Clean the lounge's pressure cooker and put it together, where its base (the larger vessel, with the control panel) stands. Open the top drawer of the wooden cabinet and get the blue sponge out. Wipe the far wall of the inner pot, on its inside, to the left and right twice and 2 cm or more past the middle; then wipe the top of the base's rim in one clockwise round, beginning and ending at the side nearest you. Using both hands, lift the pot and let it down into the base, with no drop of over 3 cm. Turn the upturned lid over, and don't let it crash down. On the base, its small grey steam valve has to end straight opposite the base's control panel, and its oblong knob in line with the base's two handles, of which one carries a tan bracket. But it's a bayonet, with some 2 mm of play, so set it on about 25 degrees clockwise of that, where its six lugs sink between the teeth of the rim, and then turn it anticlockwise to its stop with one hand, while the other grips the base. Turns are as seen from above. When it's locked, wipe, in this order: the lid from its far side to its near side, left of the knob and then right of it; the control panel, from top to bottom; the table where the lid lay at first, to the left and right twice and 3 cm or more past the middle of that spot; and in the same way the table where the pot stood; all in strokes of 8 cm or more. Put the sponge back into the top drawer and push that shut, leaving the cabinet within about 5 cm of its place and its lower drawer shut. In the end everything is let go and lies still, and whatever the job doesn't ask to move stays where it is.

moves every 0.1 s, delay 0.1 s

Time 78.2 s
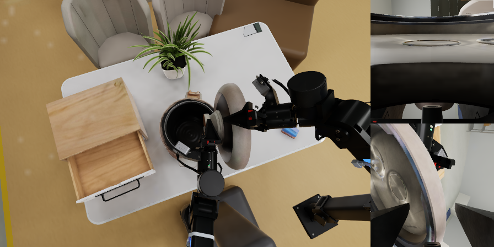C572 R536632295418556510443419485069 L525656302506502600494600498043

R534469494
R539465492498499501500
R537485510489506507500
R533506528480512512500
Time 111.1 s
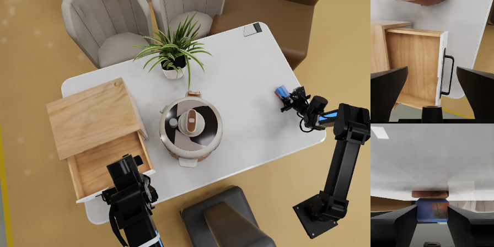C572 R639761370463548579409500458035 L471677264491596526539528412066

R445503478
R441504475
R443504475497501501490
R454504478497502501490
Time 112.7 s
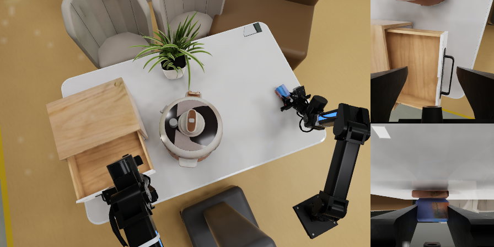C572 R642761371463548580409499459035 L471677264491596526539528412066

R506505499
R484505492
R469504487
R450503480
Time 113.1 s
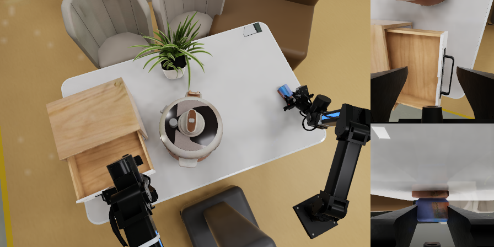C572 R643761371463548580409500458035 L471677264491596526539528412066

R440503476
R436504473
R438504473
R449504476498502501490
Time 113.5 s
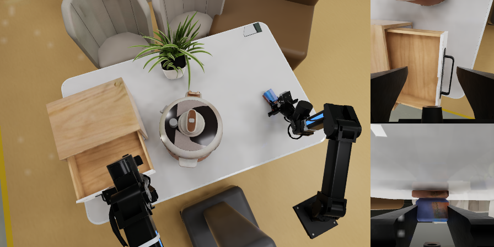C572 R620761364462547580410501457035 L471677264491596526539528412066

R459504480497502501490
R480504488497502501490
R494504494497501501490
R516503502
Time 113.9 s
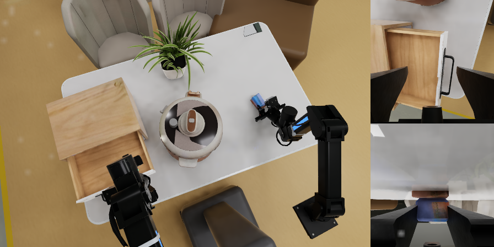C572 R606761359462548579410500457035 L471677264491596526539528412066

R531502509
R549502517
R562503520498503498490
R564504520498502499490
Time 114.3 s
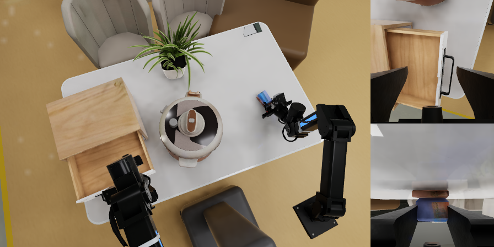C572 R618761364461547579410499457035 L471677264491596526539528412066

R561504520
R549504516
R539504512
R521490505
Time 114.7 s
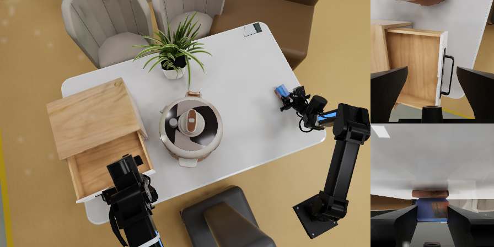C572 R641761371463547580409499459035 L471677264491596526539528412066

R510475499498499500490
R490465483499488499490
R477462469501478498490
R463477452500474499490
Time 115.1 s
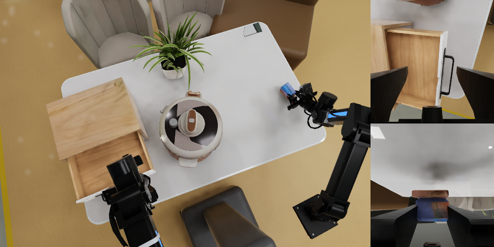C572 R643752368456549575413498451035 L471677264491596526539528412066

R456489444500474499490
R453496441500474500490
R453495442501475500490
R454498442502476501490
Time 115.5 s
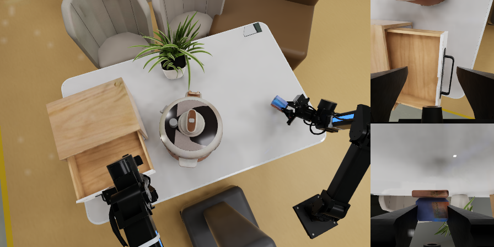C572 R626748348434550557433497425035 L471677264491596526539528412066

R454502441502476501490
R456510441502477501490
R457515443502478501490
R465517454502482501490
